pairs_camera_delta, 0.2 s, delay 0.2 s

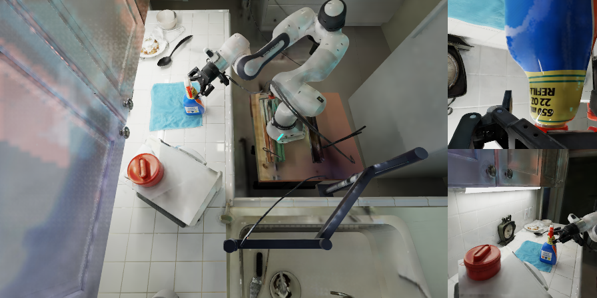R -163 -271 986, -74 65 20, 59 76 -29, 85. Camera 990, 0 -37 -93

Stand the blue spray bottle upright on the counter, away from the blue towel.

position x=-6 y=+4 z=+1 rotation rx=-0.5 ry=+1.0 rz=+0.2 grip=-41
